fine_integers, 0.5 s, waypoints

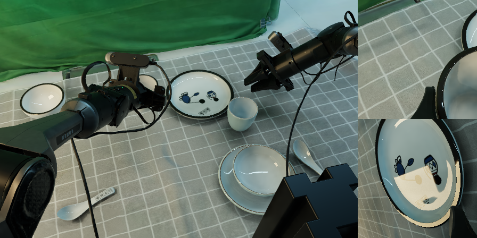R 444 -234 69, 25 68 -69, -24 -65 -72, 25. L 433 57 124, 68 -37 -64, -47 -88 1, 73. Camera -92 109 661, 61 -16 -77, -26 -97 0
44368,-23423,6894,-23027,4187,-1774,2517,43268,5747,12384,25875,-6357,12126,7325

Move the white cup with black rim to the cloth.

44326,-23392,6522,-23162,4214,-1746,2580,38549,17375,9610,27007,-4133,12621,3242
